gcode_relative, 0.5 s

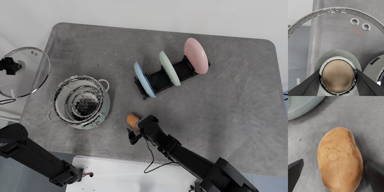R 248 53 34, 37 68 -63, 66 -67 -34, 84. L 398 539 268, 45 1 -89, 4 -100 1, 46. Camera 157 -5 812, 30 4 -95, 10 -99 -1

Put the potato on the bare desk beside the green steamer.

T1 G91 G1 X-26.4 Y-55.8 Z46.2 A0.0 B0.0 C0.0 S85.4
T2 G91 G1 X-35.7 Y-104.6 Z0.8 A0.0 B0.0 C0.1 S0.6
